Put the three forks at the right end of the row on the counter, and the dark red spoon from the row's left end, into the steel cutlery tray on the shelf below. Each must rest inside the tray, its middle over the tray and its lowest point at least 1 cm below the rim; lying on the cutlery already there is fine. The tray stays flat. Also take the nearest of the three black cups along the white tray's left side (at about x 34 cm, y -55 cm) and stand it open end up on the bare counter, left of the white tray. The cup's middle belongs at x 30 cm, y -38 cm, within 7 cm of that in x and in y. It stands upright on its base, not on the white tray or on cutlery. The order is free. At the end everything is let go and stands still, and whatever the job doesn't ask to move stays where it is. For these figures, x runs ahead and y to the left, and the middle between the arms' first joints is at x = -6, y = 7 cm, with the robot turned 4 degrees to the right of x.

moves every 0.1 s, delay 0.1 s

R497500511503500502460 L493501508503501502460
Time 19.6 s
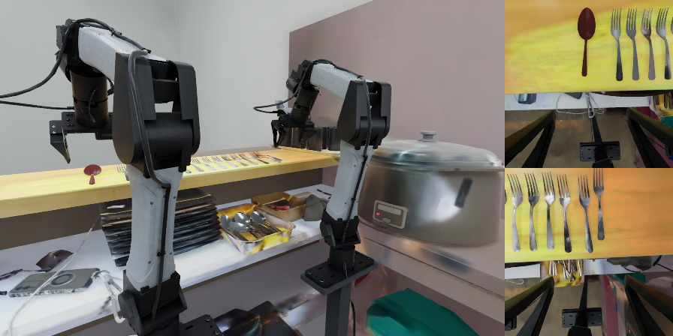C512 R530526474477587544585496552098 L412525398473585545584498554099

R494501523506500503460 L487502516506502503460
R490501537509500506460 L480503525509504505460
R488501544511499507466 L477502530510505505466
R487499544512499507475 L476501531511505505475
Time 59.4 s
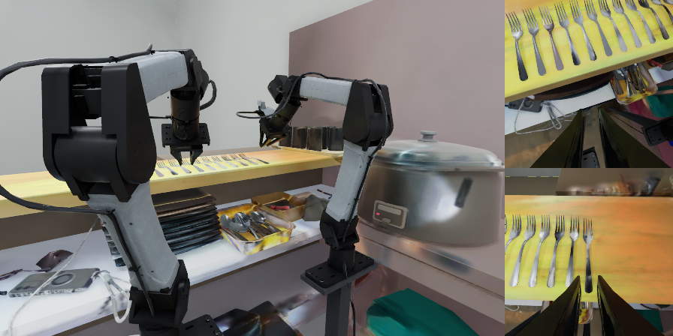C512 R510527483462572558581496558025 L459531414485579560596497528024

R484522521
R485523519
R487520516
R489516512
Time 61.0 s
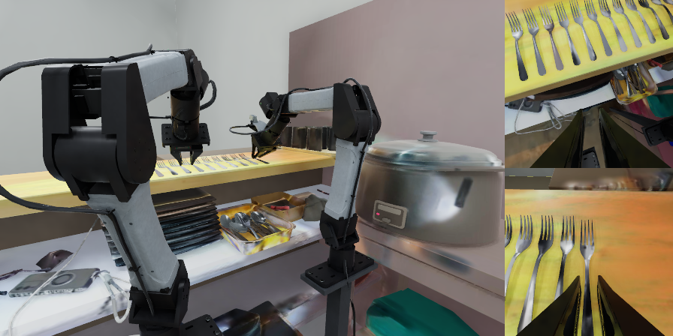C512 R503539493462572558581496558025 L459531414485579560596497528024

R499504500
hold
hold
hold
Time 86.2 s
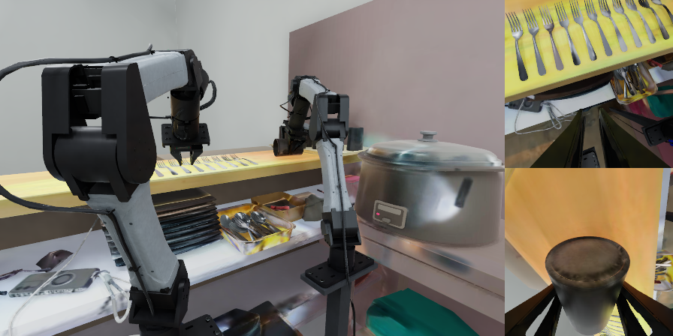C512 R532534505479594527524532408068 L459531414485579560596497528024

R502503495496500501490
R502503496497500501490
R502502497
R501502498
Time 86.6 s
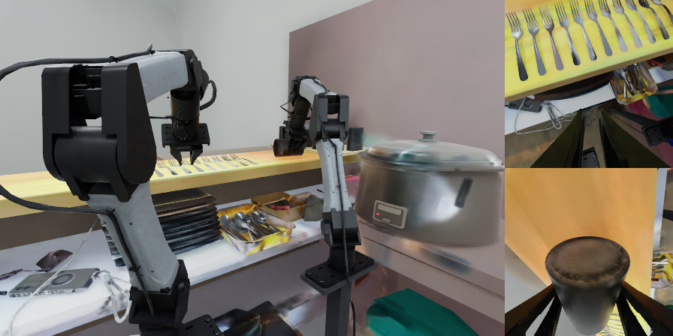C512 R532535504478594525523530407068 L459531414485579560596497528024

R500501498
hold
hold
R500501499500500500522
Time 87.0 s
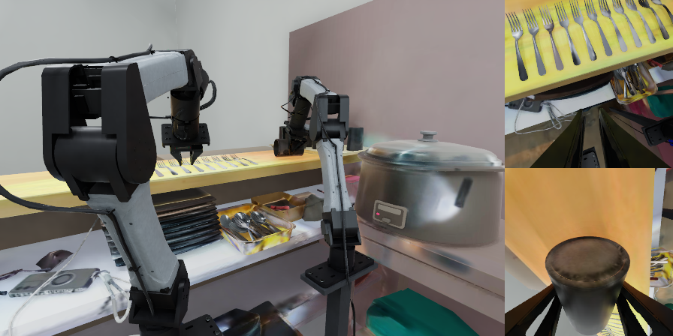C512 R532535504477594524523529407068 L459531414485579560596497528024

R500501499500500500522
R500500500500500500520
R500498500
R500497501
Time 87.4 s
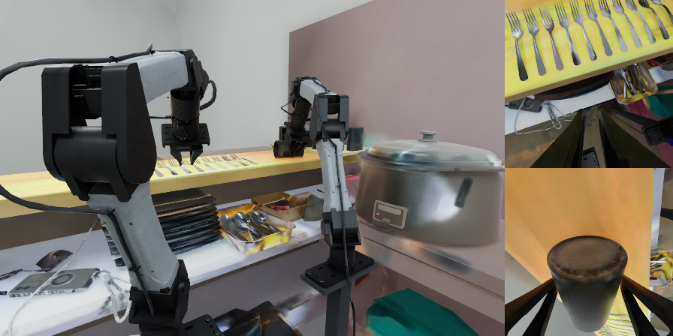C512 R532536503477595523523528407088 L459531414485579560596497528024

R500497501
R502487496505501497500
R505476492509503495500
R505460482514505493500
R505448473518507490500
R503459477515500490500
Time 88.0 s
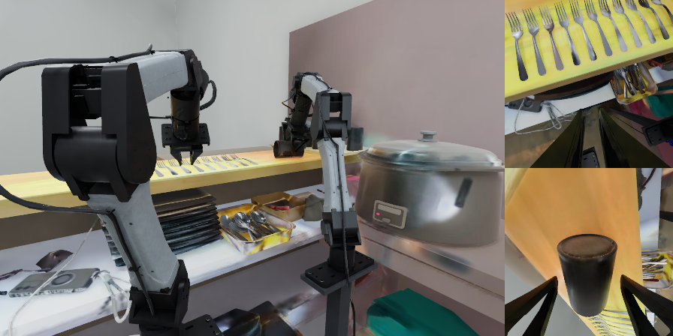C512 R533527500482593533522537410088 L459531414485579560596497528024

R503477488510493489500
R506497499506481484500
R504507504504469479500
R503507504507453472500
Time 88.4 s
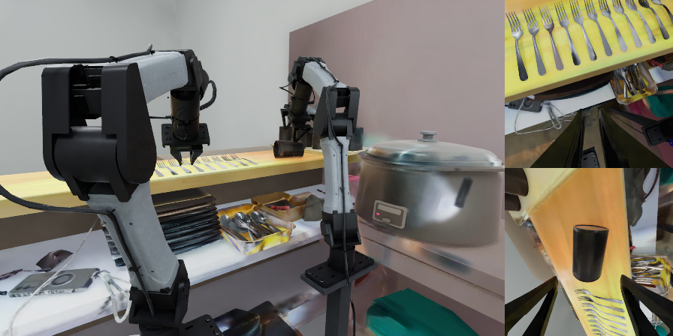C512 R533520495485590542534544417088 L459531414485579560596497528024

R502507504508441466500
R502507504510433462500
R502507504510429460500
R502506504511427459500
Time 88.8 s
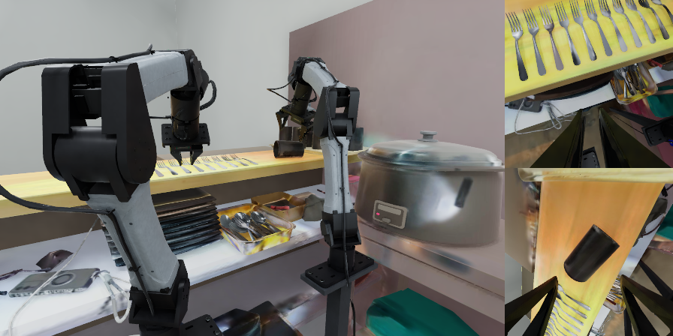C512 R535520496488589543581534452088 L459531414485579560596497528024

R501506504511425459500
R501506504511425459500
R501505504511424459500
R500505503511424459500
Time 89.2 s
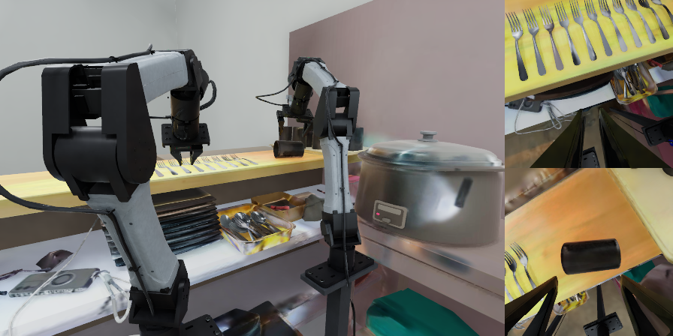C512 R537519499489588545598501522088 L459531414485579560596497528024

R500505503511424459500
R499504503511424459500
R499504503511424459500
R499504503510429462500
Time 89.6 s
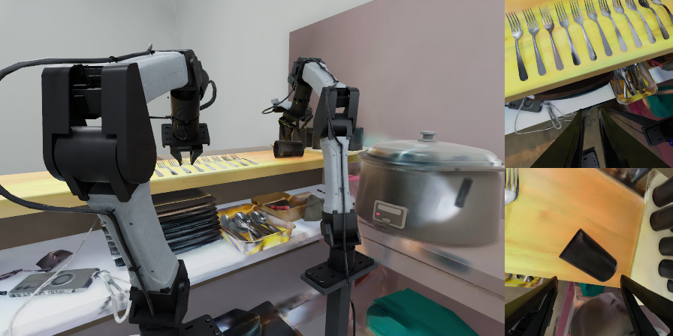C512 R536518501488587547553465577088 L459531414485579560596497528024

R499504503509433465500
R499504503506453476500
R498504503503471485500
R498504503501485492500
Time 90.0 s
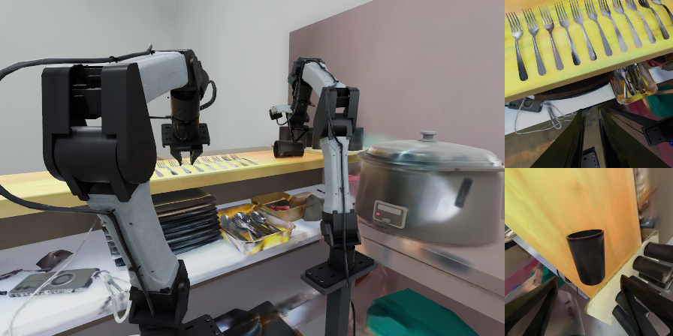C512 R535518502487587547491451587088 L459531414485579560596497528024

R497504503500492496500
R498504503500496498500
R498504503499497499500
R498504503
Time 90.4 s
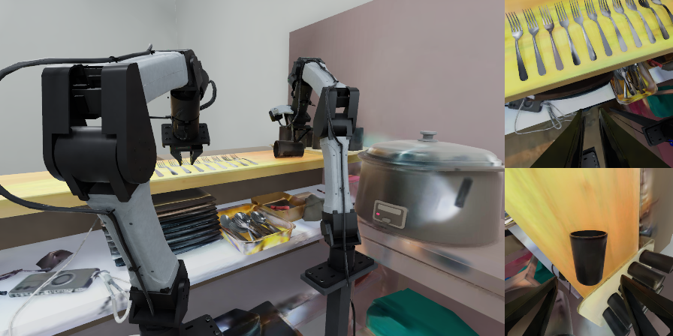C512 R534518502486587547481451585088 L459531414485579560596497528024

R498504503
R498501501
R499498500
R500497499
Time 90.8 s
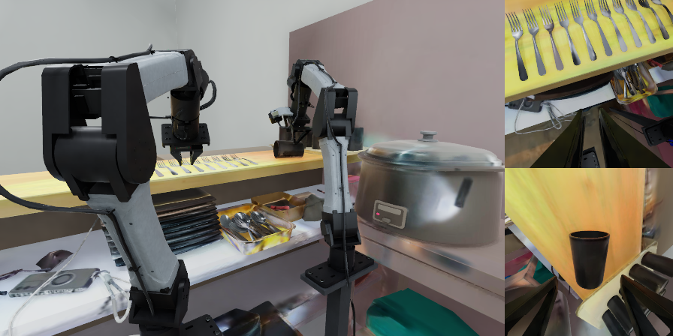C512 R534520503486588546479452586088 L459531414485579560596497528024

R499497499
R499498499
R499498499
hold
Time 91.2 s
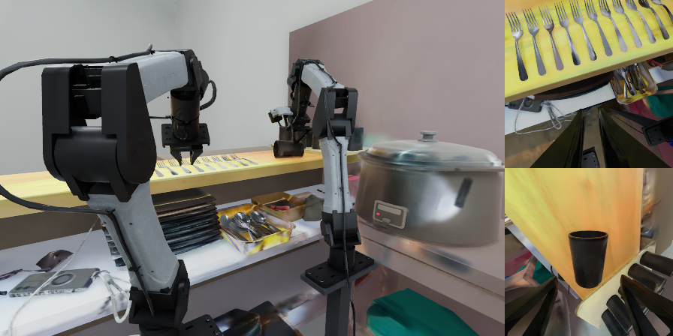C512 R534519503486587546480452585088 L459531414485579560596497528024

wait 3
R499507502499502497500
R498514506498504493500
R498523510496506489500
R499529514495508487500
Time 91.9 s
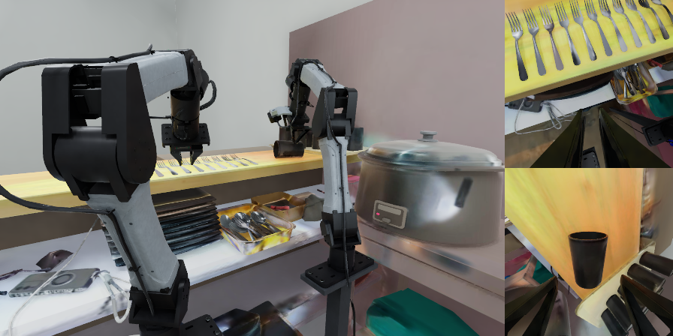C512 R533519503488588546479452585088 L459531414485579560596497528024

R501531516494509486500
R504523512496508489500
R505517510498507490500
R505512507499506491500
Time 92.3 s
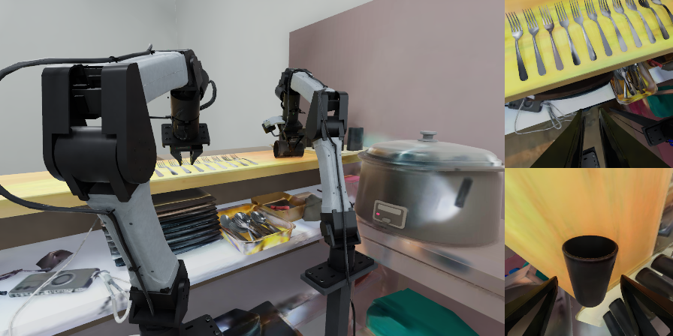C512 R531527507499591541479460589088 L459531414485579560596497528024

R504511507499506492500
R502513507498505492500
R503512507498505492500
R503510505499504492500
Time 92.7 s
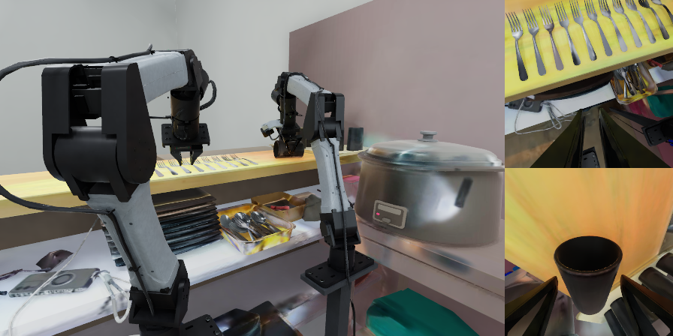C512 R531530508505592540480462590088 L459531414485579560596497528024

R503509504499504493500
R503508503499504494500
R504507503499503495500
R504506502499502495500
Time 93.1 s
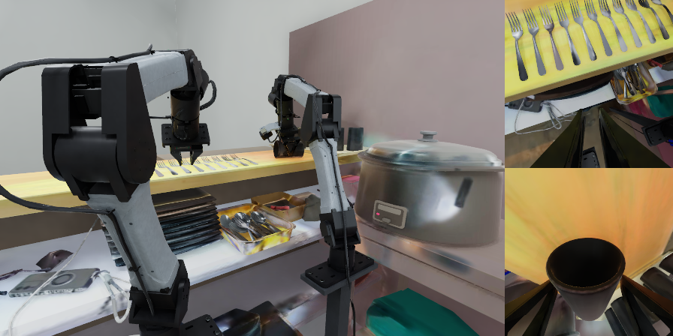C512 R531532509510592539481463591088 L459531414485579560596497528024

R503503501499502496500
R503503501500501496500
R503503501499501497500
R502504500
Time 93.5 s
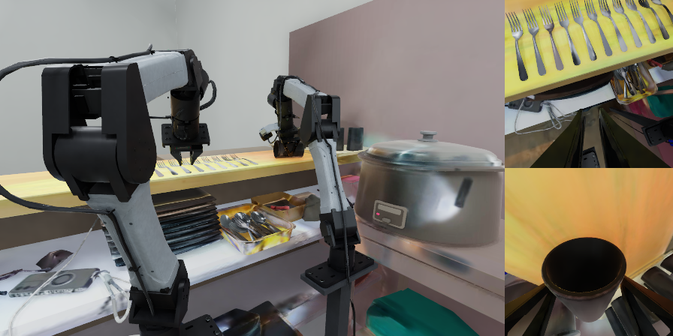C512 R531533510512591539481463591088 L459531414485579560596497528024

R502504500
R501503500
hold
hold
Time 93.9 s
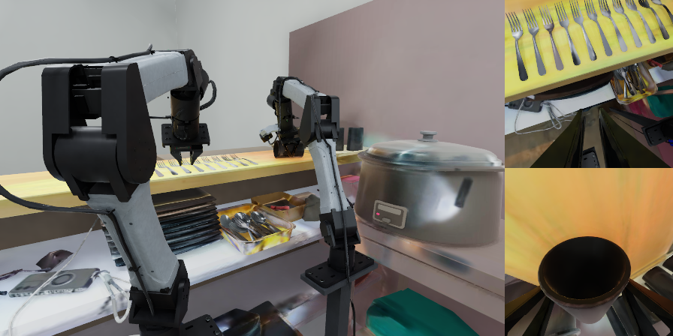C512 R532533510514591538481465592088 L459531414485579560596497528024

hold
R500501499500500500460
R500500499500500500460
R500500499500500500460
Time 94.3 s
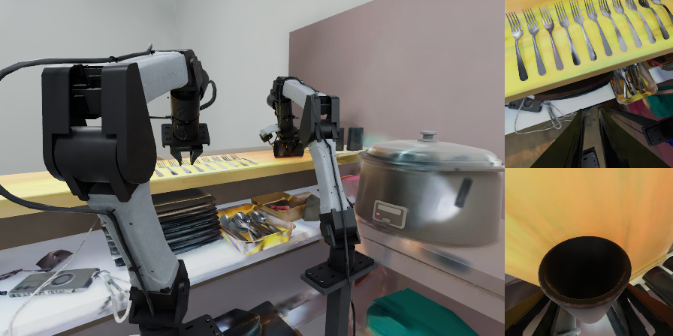C512 R532533510514591538481465592070 L459531414485579560596497528024

R500500500500500500460
R500500500500500500460
R499500500500500500460
R500496500501502503490
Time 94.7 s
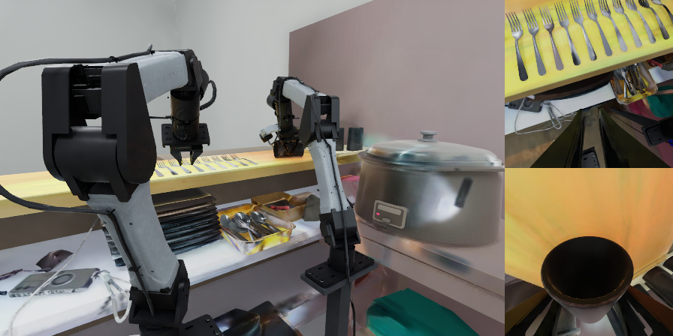C512 R532533510514591538481465592068 L459531414485579560596497528024

R501492501503504507490
R502485502505507512490
R504478503507510517490
R504472504509511521490
R504467504511512523490
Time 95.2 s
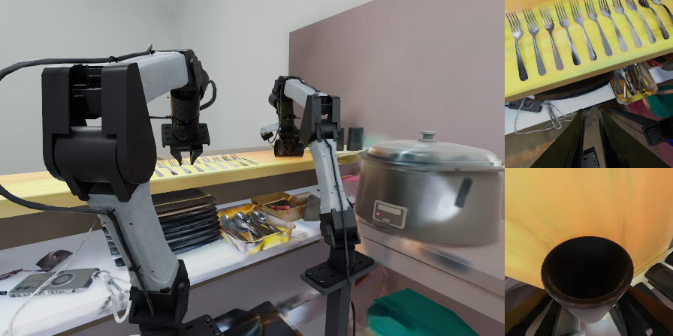C512 R533533511510592539489462592068 L459531414485579560596497528024

R501469502510508518490
R498472501510505513490
R496475501509502508490
R497478501508501506490
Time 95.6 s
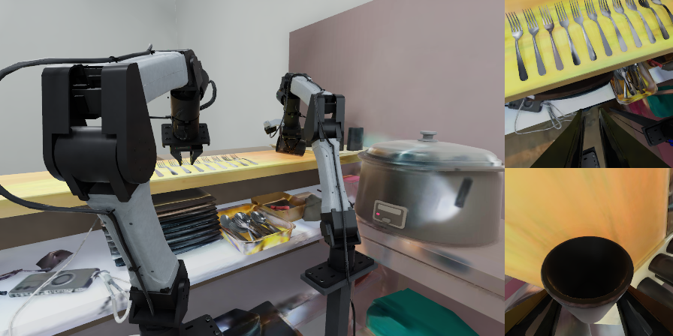C512 R534530511502591540502460591068 L459531414485579560596497528024

R499479501507500505490
R500479502507500505490
R500481501507500504490
R501488500505500502490
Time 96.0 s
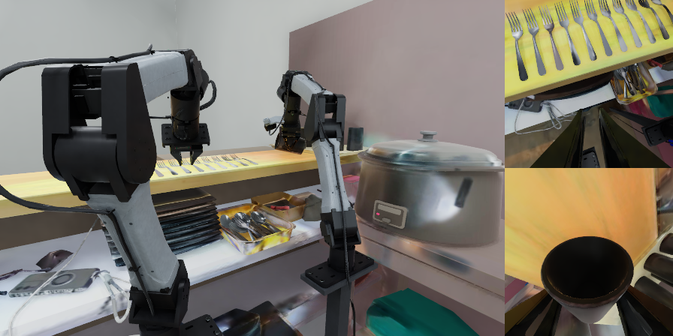C512 R534526511499590544504456590068 L459531414485579560596497528024

R501494500
hold
R500506503
R500508502
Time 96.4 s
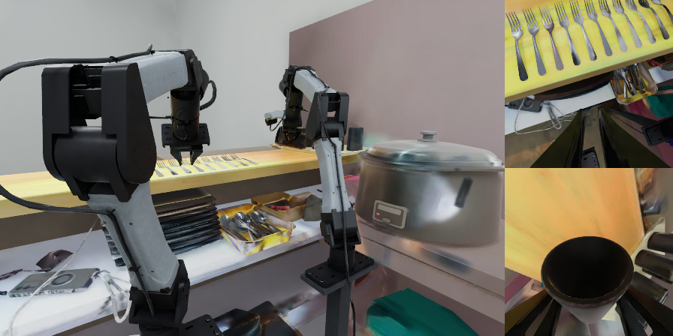C512 R534522511498587548505452587068 L459531414485579560596497528024

R500507502
R500507502
R500504502
R500504502
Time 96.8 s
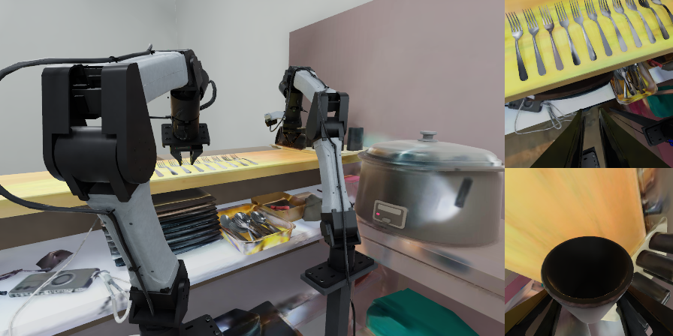C512 R534523511498588548505452588068 L459531414485579560596497528024

R500504502
R500504502
R500502501
hold
hold
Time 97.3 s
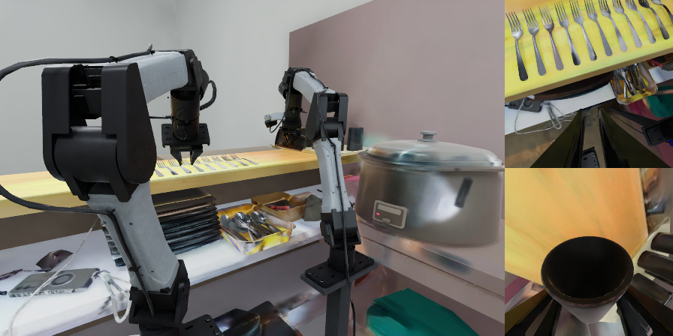C512 R534524511498588547505453588068 L459531414485579560596497528024

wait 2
R502498501502503504490
R502497501503505508490
R503495502506509515490
R503486501510512520490
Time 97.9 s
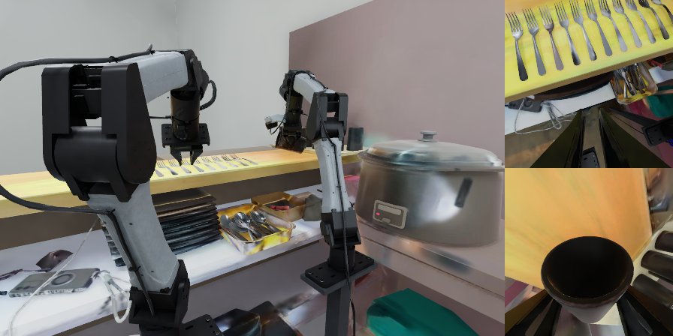C512 R535527512497589545508455589068 L459531414485579560596497528024

R501476501514514524490
R499471504517514526490
R497473506517514527490
R496477508516514528490
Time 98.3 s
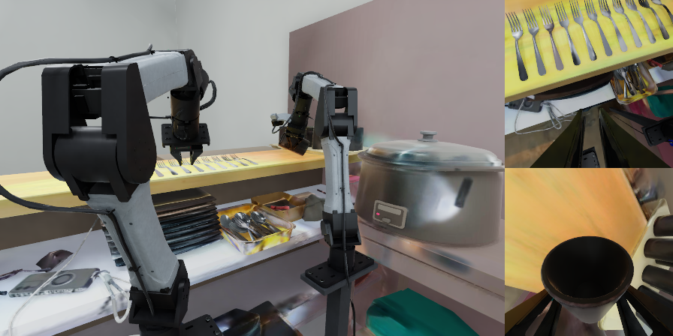C512 R539527511489584553529452583068 L459531414485579560596497528024

R496479509516514528490
R496478510516514528490
R496476509517513528490
R496475509517513528490
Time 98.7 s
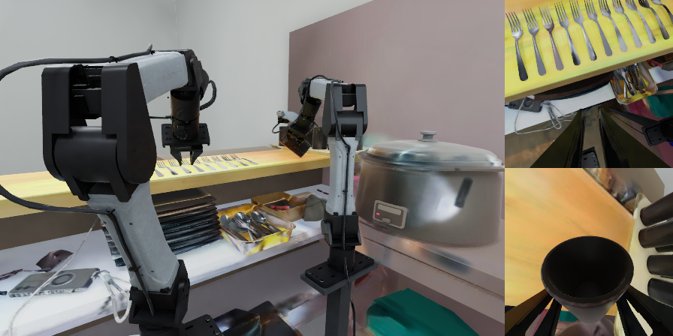C512 R541527512480575562553455572068 L459531414485579560596497528024

R497477509517513528490
R497478509517514528490
R498480509517514528490
R498481509516514527490
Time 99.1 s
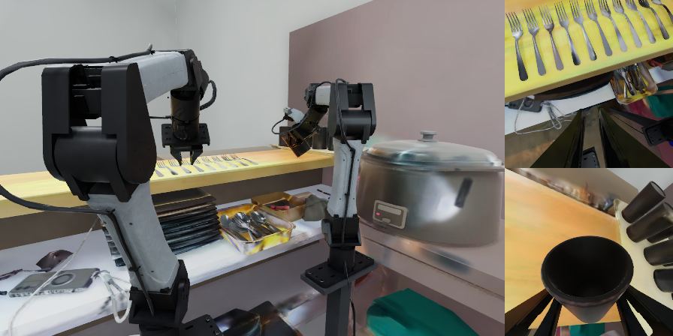C512 R543526513475562574573461557068 L459531414485579560596497528024

R499482509516513527490
R500484508515513527490
R500485506515514527490
R500486505515514527490
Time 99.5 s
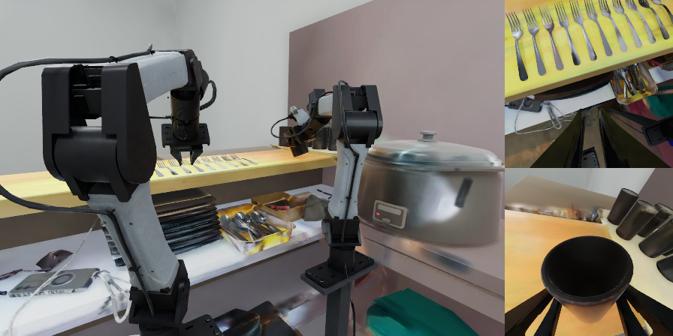C512 R544527514474547584588475541068 L459531414485579560596497528024

R500489504513511523490
R502492504510509517490
R501493503508507513490
R501496501507506510490
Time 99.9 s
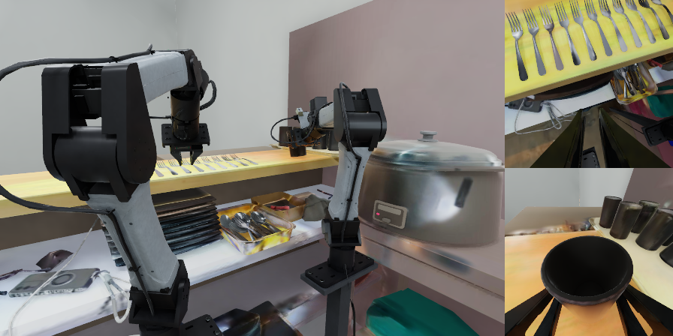C512 R544528515475534591595490530068 L459531414485579560596497528024

R501498500506505509490
R501501499506505508490
R500501498504504506490
R499500497503503504490
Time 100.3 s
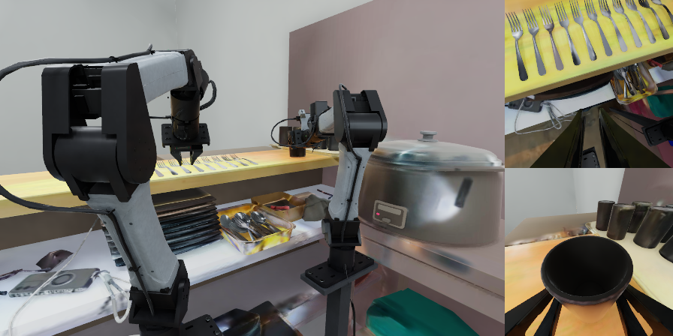C512 R545529516477528593597496525068 L459531414485579560596497528024

R499500497501502502490
R498499497
R498499496
R498499496
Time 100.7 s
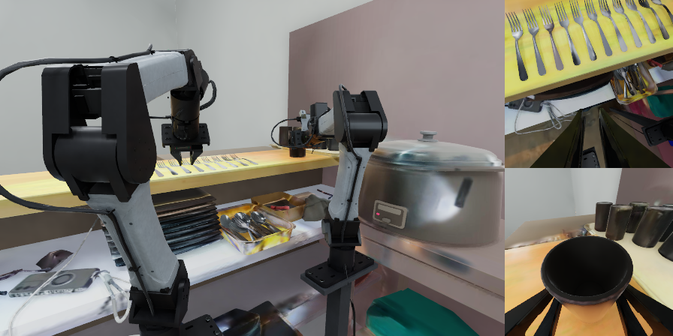C512 R545529516478527594597497524068 L459531414485579560596497528024

R498500496
R498499497
R499499498
hold
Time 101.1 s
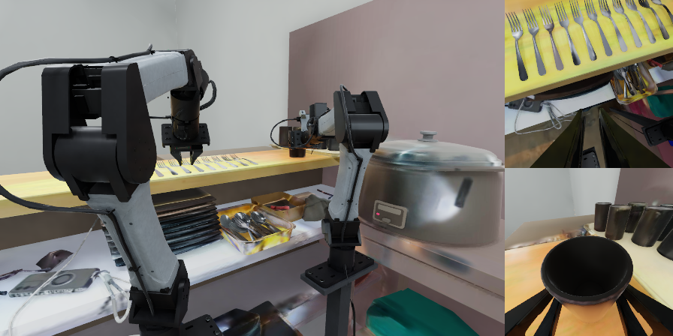C512 R545529516479526594597498522068 L459531414485579560596497528024

hold
R499499499500499500532
R499499500500499500532
R500499500501500500528
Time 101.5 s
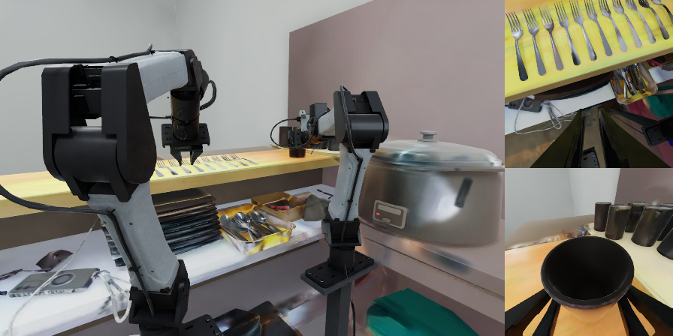C512 R545529515479526594597498522084 L459531414485579560596497528024

hold
R500498500
R500496501
R500495501
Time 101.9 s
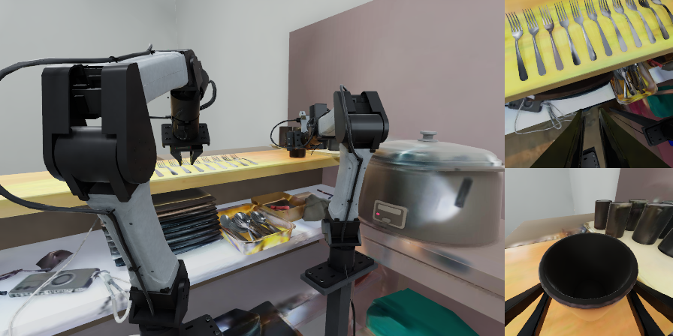C512 R545530515479527594597498522098 L459531414485579560596497528024

R502493492
R505491482
R508487470
R511487463
R510495470
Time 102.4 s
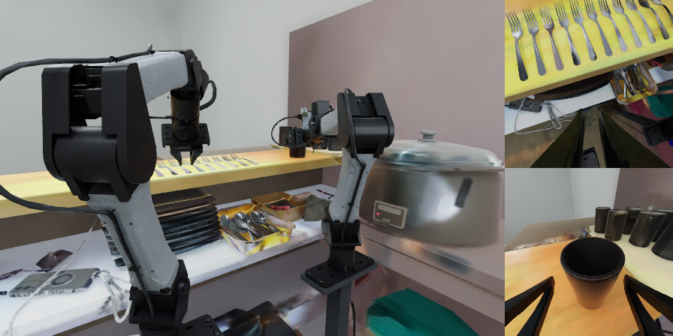C512 R546525509479523595597497522098 L459531414485579560596497528024

R511491468490499498500
R511487465483499497500
R512472459478499495500
R511457453477498494500
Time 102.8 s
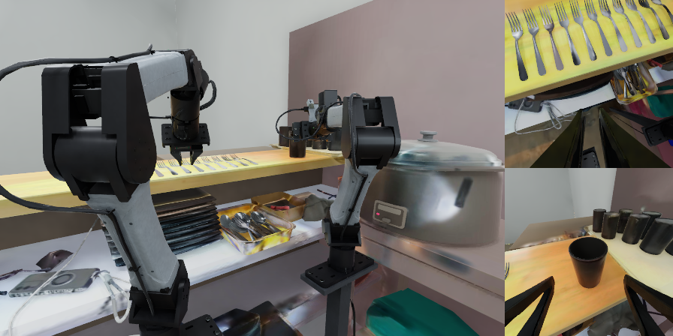C512 R549518499480528594598498521098 L459531414485579560596497528024

R507476464480498495500
R503506477482498497500
R500535491481498499500
R501534497485498500500
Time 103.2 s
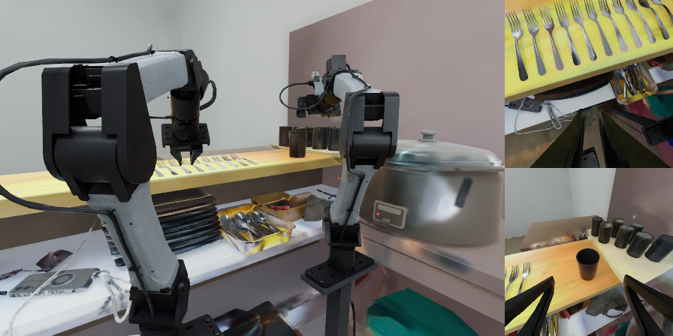C512 R552502489482535592598495522098 L459531414485579560596497528024

R501521499491499500500
R501513500494499500500
R500509501496499500500
R501505501
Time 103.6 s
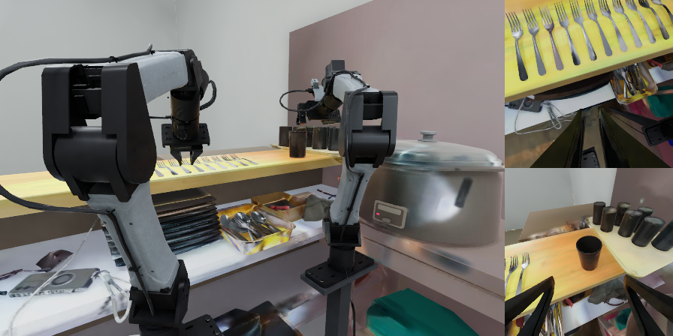C512 R552508488481544588597497523098 L459531414485579560596497528024

hold
R500498500
R499497500
R500497501
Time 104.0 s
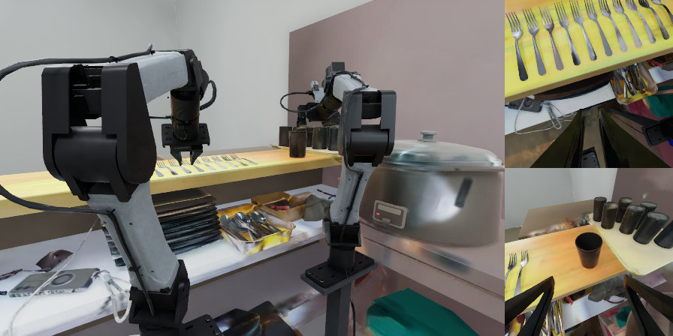C512 R552510489480546587597498523098 L459531414485579560596497528024

R500497500
R500497500
R500497501
R500497501
R500497500
R500497500
R500497500
R500497501
R500497501
R500497500
R500498500
R500498500
R500498500
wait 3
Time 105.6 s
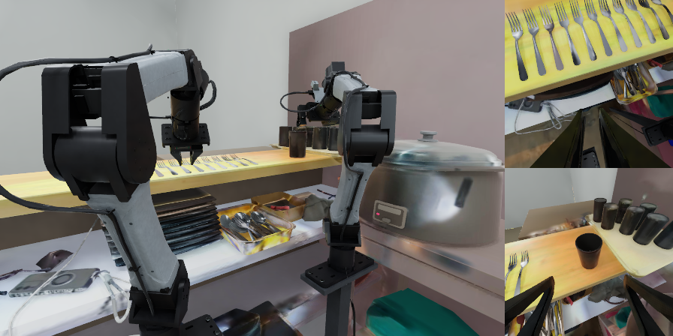C512 R552509489480545587597498523098 L459531414485579560596497528024

done
